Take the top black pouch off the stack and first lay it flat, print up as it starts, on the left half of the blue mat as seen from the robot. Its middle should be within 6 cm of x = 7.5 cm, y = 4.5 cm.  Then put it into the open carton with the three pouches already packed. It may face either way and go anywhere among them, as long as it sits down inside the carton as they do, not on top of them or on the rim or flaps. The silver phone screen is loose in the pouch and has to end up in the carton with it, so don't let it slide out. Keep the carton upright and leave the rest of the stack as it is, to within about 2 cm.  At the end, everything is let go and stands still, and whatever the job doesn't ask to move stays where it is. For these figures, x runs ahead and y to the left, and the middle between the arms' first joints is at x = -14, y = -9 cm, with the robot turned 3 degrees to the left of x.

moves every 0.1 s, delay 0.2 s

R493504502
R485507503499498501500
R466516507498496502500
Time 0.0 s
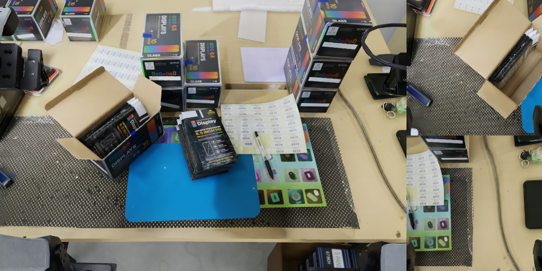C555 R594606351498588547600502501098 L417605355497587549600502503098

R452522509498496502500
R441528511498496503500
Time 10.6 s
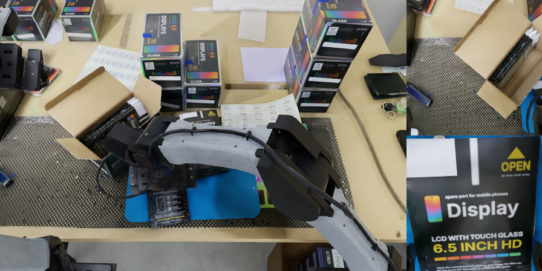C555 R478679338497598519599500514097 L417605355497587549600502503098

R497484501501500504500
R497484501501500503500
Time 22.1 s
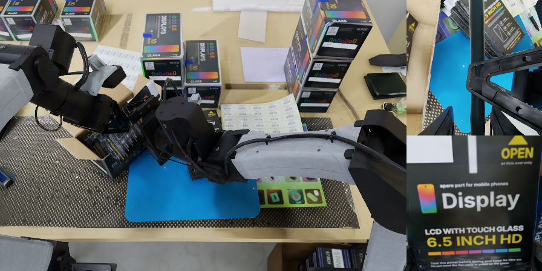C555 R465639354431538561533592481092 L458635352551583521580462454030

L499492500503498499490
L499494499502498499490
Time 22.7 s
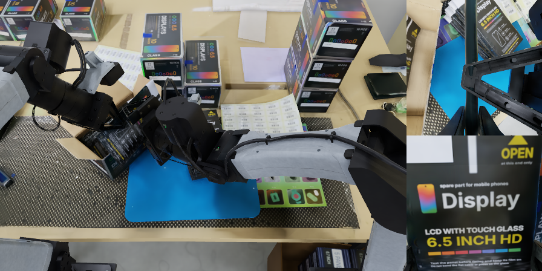C555 R465639354431538561533592481092 L458632352552582524580463454010

L499501501501500501495
L499500501501500501495
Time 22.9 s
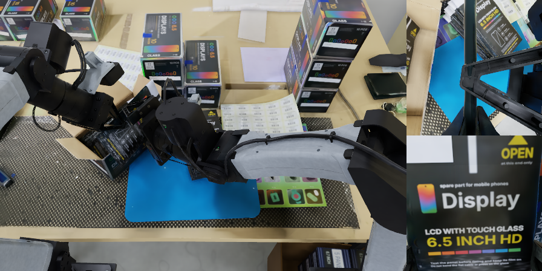C555 R465639354431538561533592481092 L458632352552582524581462454008

R499499500500500500514 L499500501501500501505
R499499500500500500507
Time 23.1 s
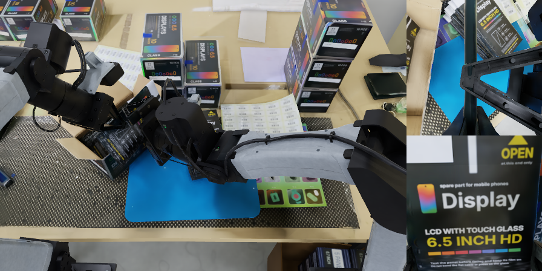C555 R465639354431538561533592481092 L458632352552582524581462454008

R499499500500500500505
hold
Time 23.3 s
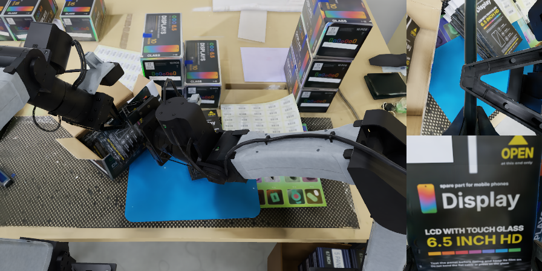C555 R465639354431538561533592481095 L458633352552582524581462454008

hold
hold
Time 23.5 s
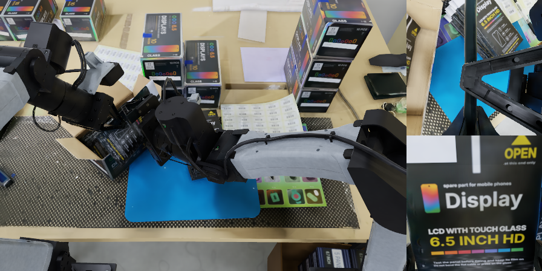C555 R465639355431538561533592481097 L458633352552582524581463454008

R504499498
R506498495
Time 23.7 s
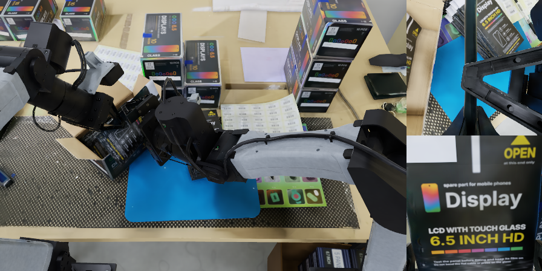C555 R465639355431537561533592481097 L458633352551582524581463454008

R514496488 L498500502501501501500
R521494482499501499500 L495499504501502502500
R531493474498505498500 L489499510503504505500
R537492468498508496500 L483498515505506508500
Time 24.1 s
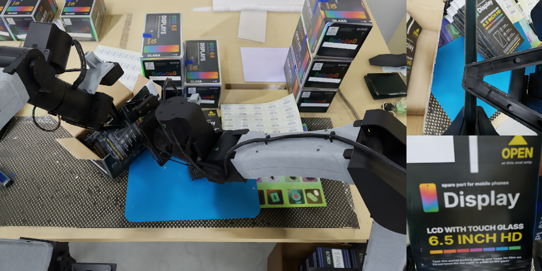C555 R465639354431538561533592481097 L458633352551582524581463454008

R529494475498508497500 L485498515504505507500
R530497478497510497500 L484499515503505508500
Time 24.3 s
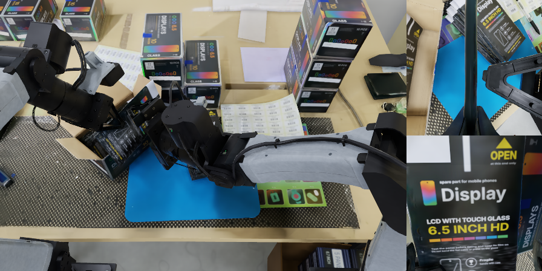C555 R469638351432539562535592480097 L457632353550583525581466452008

R531502482496511497500 L484502512502506509500
R533506480496511496500 L483502513502506509500
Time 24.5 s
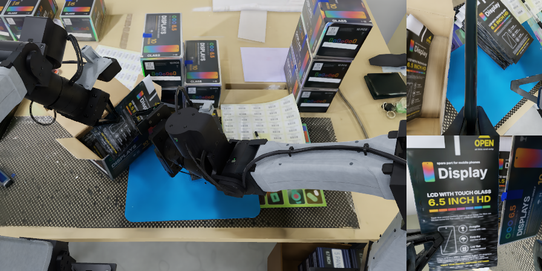C555 R472636347434540563535591480097 L455632356548584528581471449008

R529503482496509497500 L485502510501505508500
R526501486497508498500 L486503509501505507500
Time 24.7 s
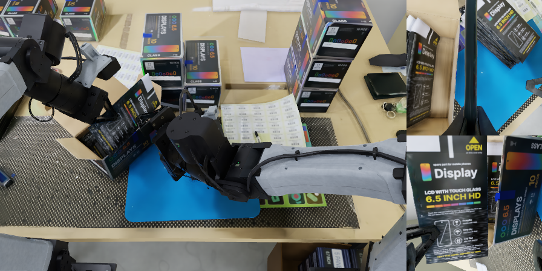C555 R475637344437542565536590477097 L453632357545585528581475446008

R524501489497508498500 L486503508500504506500
R522503490498507498500 L487503509500504506500
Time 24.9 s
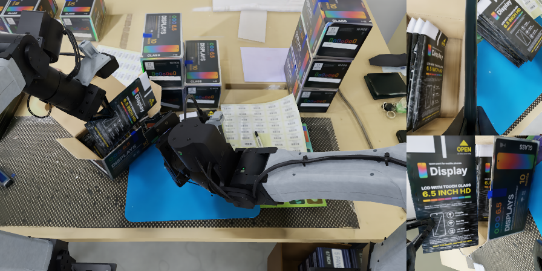C555 R477637342439543567537590476097 L451632359543586529580479444008

R520503490498506499500 L487503509500503506500
R520503490498506499500 L489503507499503505500
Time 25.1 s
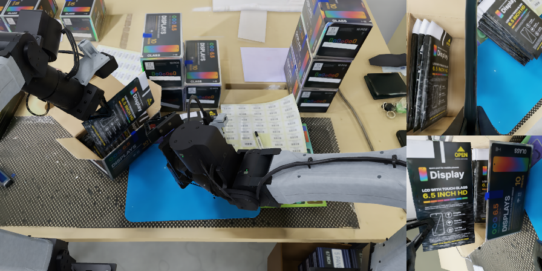C555 R479636341441544568537589474097 L450632360541586530580482442008

R518501492498505499500 L489503507499503505500
R515500493499504500500 L489503508499503505500
